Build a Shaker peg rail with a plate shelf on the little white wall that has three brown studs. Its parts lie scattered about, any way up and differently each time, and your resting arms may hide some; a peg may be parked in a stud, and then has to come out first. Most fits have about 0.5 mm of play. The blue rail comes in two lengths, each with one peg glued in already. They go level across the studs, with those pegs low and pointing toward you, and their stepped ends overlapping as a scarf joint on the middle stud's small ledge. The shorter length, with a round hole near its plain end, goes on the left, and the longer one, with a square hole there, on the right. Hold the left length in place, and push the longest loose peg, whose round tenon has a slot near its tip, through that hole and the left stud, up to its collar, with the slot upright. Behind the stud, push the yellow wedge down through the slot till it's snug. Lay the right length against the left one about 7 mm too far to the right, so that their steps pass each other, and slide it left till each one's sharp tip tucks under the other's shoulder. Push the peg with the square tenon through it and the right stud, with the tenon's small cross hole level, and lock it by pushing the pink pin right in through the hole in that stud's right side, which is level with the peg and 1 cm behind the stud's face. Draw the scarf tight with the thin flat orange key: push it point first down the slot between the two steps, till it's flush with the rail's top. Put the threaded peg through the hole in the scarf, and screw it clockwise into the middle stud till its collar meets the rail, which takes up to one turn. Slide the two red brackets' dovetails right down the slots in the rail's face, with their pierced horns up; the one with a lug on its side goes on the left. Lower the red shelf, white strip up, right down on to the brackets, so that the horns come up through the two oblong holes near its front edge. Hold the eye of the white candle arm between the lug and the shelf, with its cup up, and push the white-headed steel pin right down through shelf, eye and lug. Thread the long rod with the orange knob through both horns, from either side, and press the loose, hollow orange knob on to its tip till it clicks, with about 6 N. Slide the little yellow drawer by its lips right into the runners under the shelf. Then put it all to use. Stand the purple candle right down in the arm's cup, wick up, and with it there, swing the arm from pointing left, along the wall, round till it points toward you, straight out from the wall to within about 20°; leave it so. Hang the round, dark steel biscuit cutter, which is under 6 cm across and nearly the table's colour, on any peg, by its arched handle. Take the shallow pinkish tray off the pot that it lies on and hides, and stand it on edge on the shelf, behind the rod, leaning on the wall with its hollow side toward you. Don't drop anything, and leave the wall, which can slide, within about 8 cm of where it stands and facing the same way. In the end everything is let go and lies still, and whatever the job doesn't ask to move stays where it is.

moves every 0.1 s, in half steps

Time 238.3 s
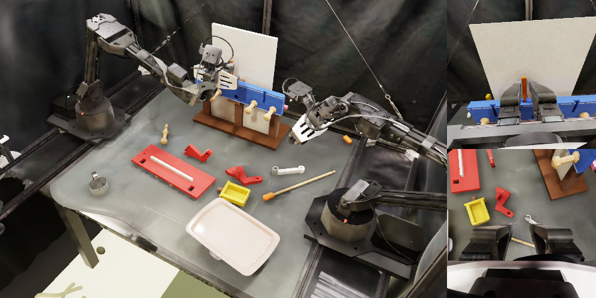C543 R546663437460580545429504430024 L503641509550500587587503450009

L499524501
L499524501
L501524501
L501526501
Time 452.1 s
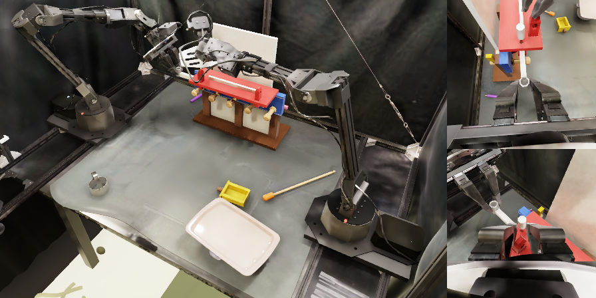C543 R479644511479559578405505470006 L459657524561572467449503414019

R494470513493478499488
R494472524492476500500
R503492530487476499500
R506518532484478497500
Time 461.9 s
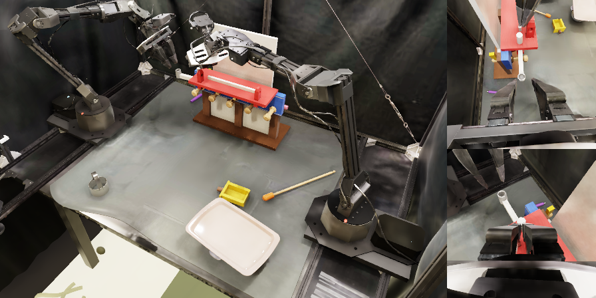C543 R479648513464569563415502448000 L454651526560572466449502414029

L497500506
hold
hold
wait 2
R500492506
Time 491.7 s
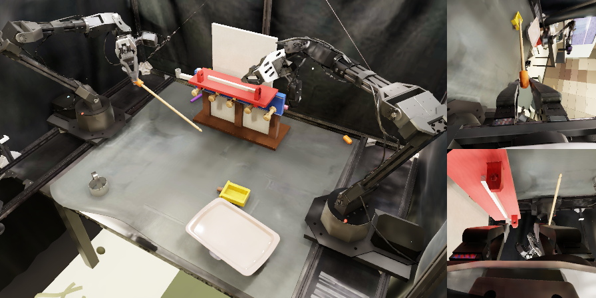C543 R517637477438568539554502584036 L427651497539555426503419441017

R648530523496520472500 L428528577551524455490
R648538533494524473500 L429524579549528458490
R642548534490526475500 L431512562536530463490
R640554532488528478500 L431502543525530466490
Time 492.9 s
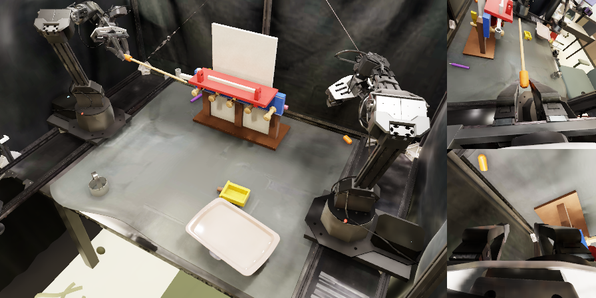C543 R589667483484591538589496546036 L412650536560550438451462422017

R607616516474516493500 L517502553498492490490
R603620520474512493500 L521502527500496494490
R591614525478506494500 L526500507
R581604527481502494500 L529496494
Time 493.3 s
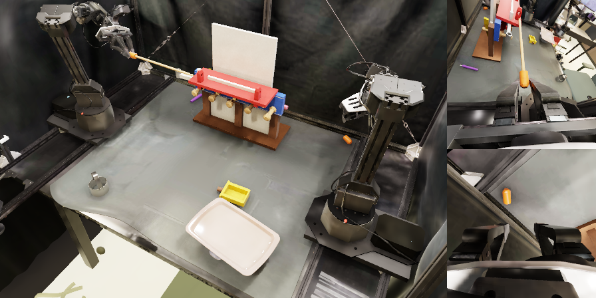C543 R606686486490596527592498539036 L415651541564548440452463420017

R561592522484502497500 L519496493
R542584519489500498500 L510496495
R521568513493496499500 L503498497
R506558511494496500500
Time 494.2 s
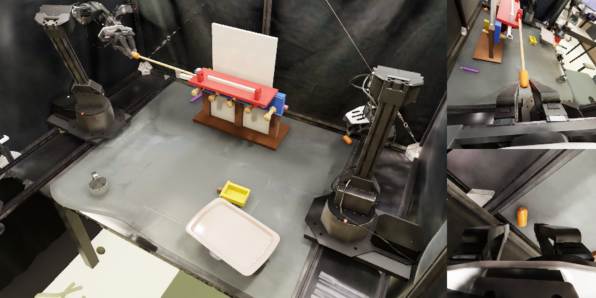C543 R613702489491598520592500538036 L417651540564548440452464420017

R497508503
R497506503
hold
hold
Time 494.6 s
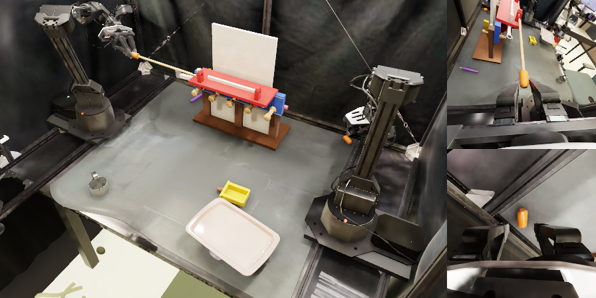C543 R613703489491598519592501539036 L417651540564548440452464420017

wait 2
R499504501
R496512502
R497514503
R494516500
R496518499500502500500
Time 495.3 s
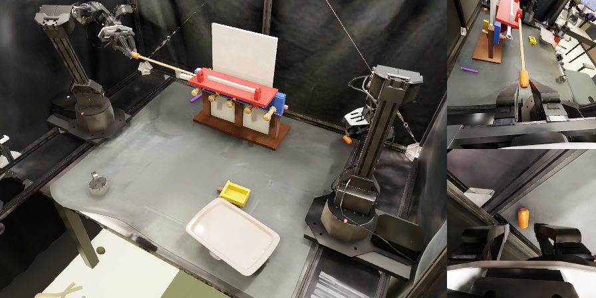C543 R613704490492598520592500539036 L417651540564548440452464420017

R494518497
R494522495
R493522493
R494518495
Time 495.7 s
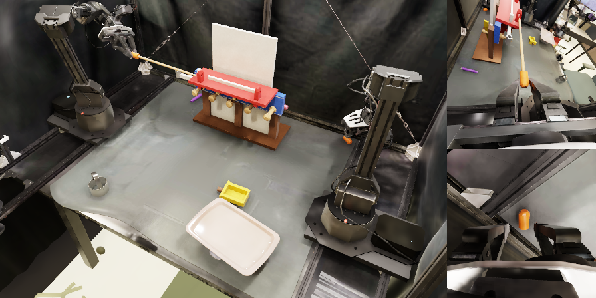C543 R613707491492597521592499538036 L417651540564548440452464420017

R495520493
R494520495
R494520492
R494520492
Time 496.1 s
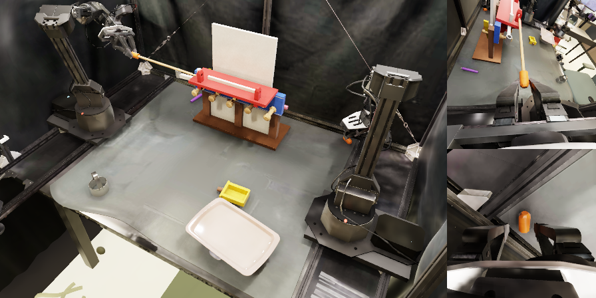C543 R613709492492597521592499538036 L417651540564548440452464420017

R495520493
R494518492
R494514492
R494512492
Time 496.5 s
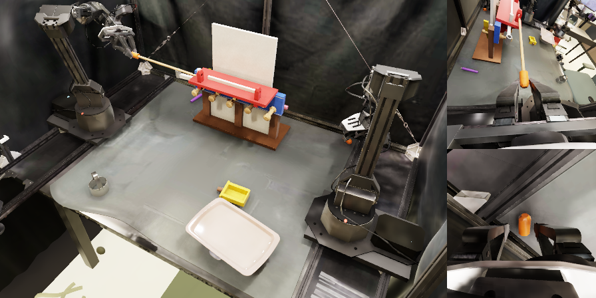C543 R613711492492597521592499538036 L417651540564548440452464420017

R494512492
R494512492
R494510492
R494508492
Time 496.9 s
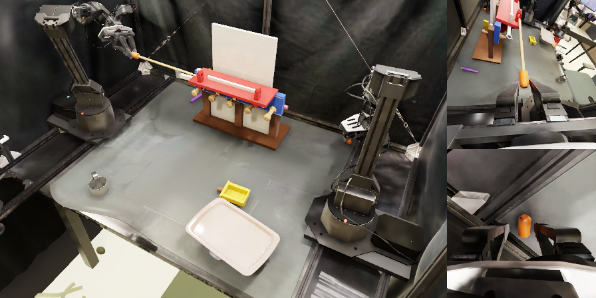C543 R613712492492597521592499538036 L417651540564548440452464420017

R494506492
R494506492
R495506490
R495506490
R497504492
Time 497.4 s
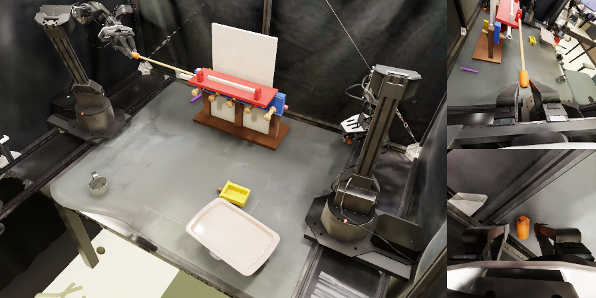C543 R612713491492598520592500538036 L417651540564548440452464420017

R497502494
hold
hold
hold
hold
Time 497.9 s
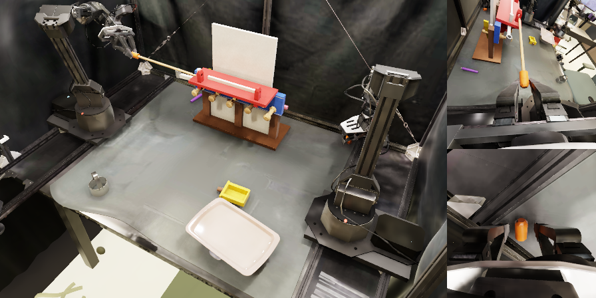C543 R612713491491598520592500538036 L417651540564548440452464420017

R501498501500500500463
R501498501500500500463
R501498501500500500477
R501498501500500500483
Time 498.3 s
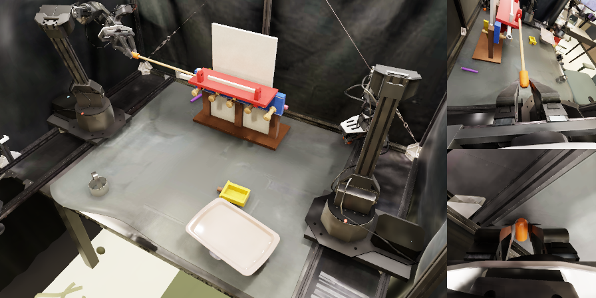C543 R612713491491598520592500538018 L417651540564548440452464420017

R501500501500500500483
R500500500500500500483
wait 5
R500490500 L499500499499498499490
R500478500 L500498500
R500464503 L500498500498498496490
R502454504 L501498499
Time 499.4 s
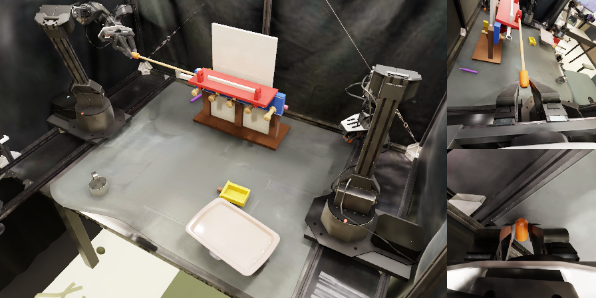C543 R612710490491598519592501539018 L417651540564547439452463421017

R503456506
R505460507
R503474506
R503484506
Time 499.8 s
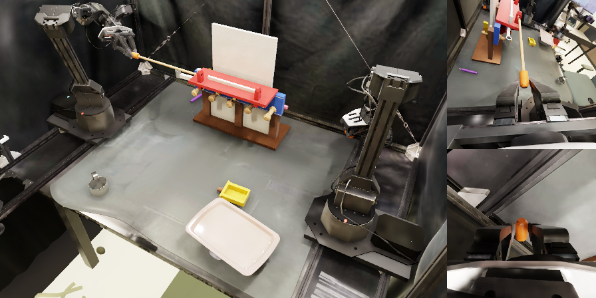C543 R612705490491598519592501539018 L417650540565546439452463421017

R502490504
R503492506
R502494504
R502494504
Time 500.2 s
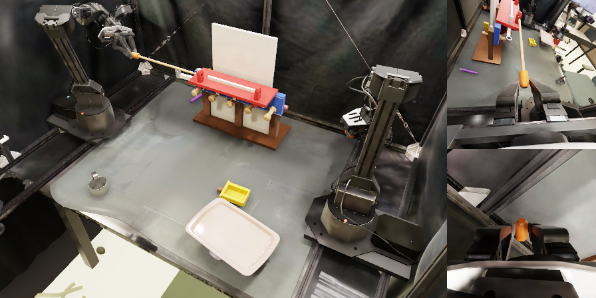C543 R612705491491598519592501539018 L417650540565546439452463420017

R502494504
R503496503
hold
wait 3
R485494492499496499490
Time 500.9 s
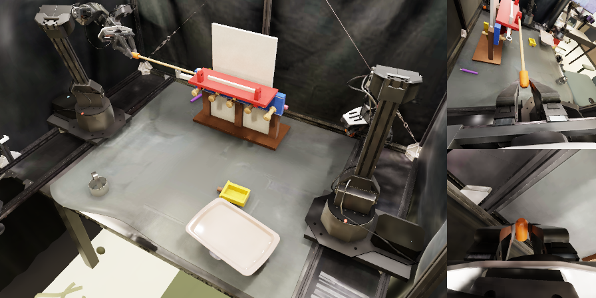C543 R612704491492598520592500539018 L417650540565546440452464420017

R468486485497494500490
R438468476499486501490
R415458466497480503490
R393438466499474501490
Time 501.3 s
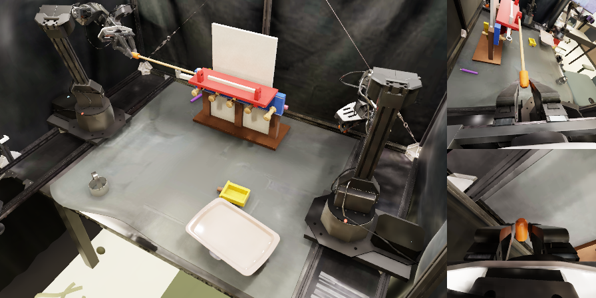C543 R602696488490597520589500546018 L417650540565546440452464420017

R379424467500468503490
R371418467500466503490
R369418466500466503490
R372420460499464501490
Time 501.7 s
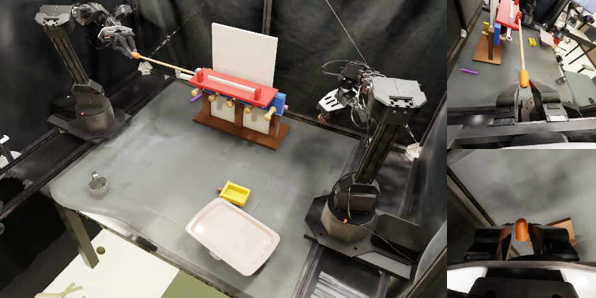C543 R580681483485597519578500563018 L417650540565546440452464420017

R375416457499462501490
R381418447497462500490
R386418438497462500490
R395422443500464500490
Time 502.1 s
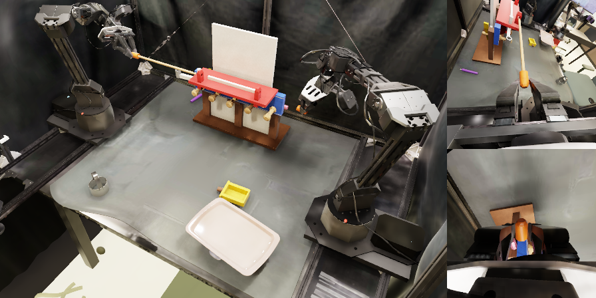C543 R559665473481597515561500579018 L417650540565546440452464420017

R404426451500466500490
R419438470500474500490
R429446487500478500490
R444468503499486499490
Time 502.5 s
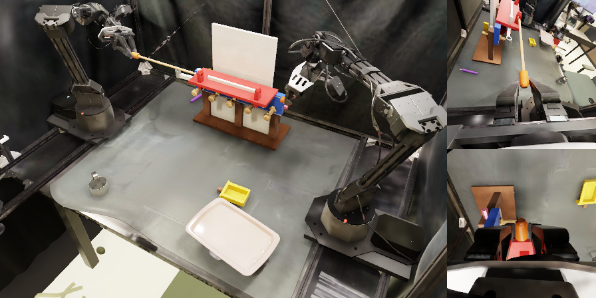C543 R545653468478596514548498587018 L417650540565546440452464420017

R453488514497492497490
R461504519
R466512520
R478514515
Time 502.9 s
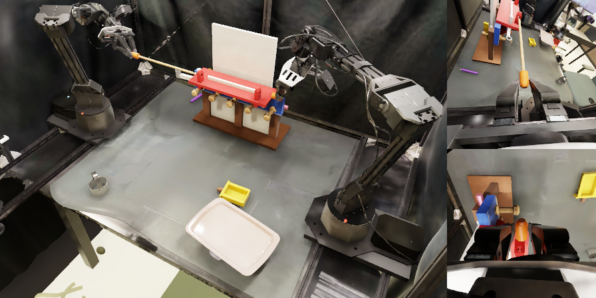C543 R539651470478597513546498589018 L417650540565546440452464420017

R488512511
R493512507
R496512507
R496510504
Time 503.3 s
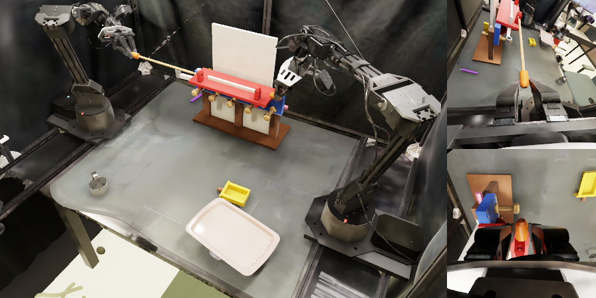C543 R538652471478597513546499589018 L417650540565546440452464420017

R496512504
R497508503
R499506501
hold
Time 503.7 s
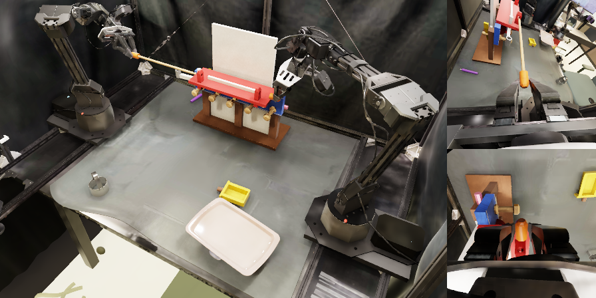C543 R538653471479597512546499589018 L417650540565546440452464420017

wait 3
L501500499
L504500498
L506498497499498499490
L507500495
L505500494
L504500496
